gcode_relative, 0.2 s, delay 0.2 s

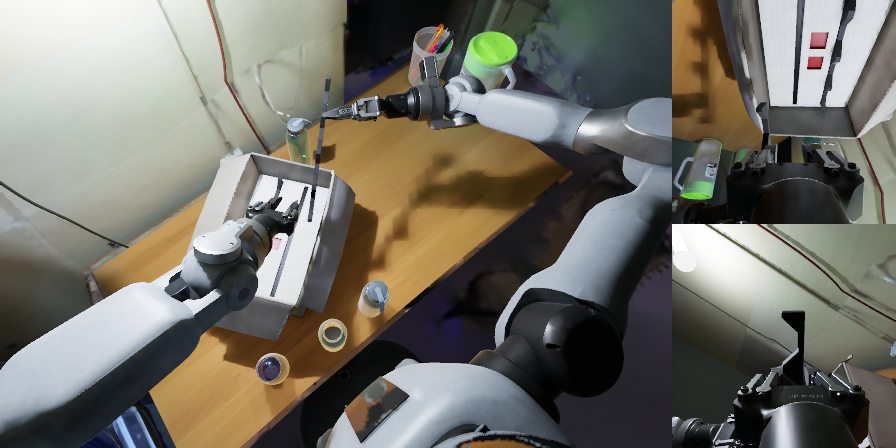R 552 -297 365, 54 84 -5, 42 -32 -85, 27. L 464 -118 310, 43 -61 -67, 81 59 -2, 33. Camera 147 11 963, 30 -25 -92, -63 -77 0

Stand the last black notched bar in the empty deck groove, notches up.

T1 G91 G1 X-5.8 Y17.3 Z-17.2 A0.1 B4.7 C-3.0 S0.0
T2 G91 G1 X-0.8 Y-0.8 Z-0.5 A-0.8 B1.3 C-0.7 S33.6
